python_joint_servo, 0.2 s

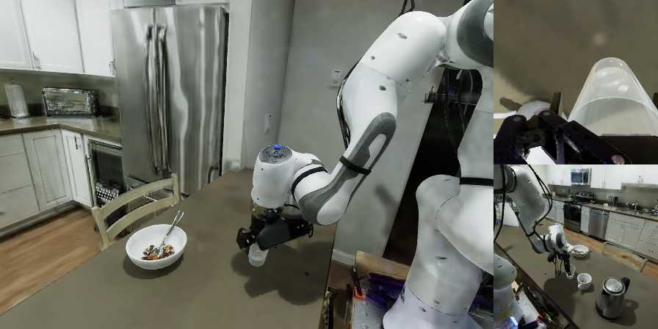R joints 14 -2 -14 -156 -42 156 78, 416 -17 54, 11 -27 -96, 64 76 -14, 88. Camera 228 555 530, 38 -86 -34, -90 -43 8
arm.servo_j([0.253, -0.029, -0.247, -2.717, -0.730, 2.724, 1.364])
arm.gripper.move(0.088)

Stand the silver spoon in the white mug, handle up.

arm.servo_j([0.266, -0.086, -0.234, -2.732, -0.693, 2.680, 1.345])
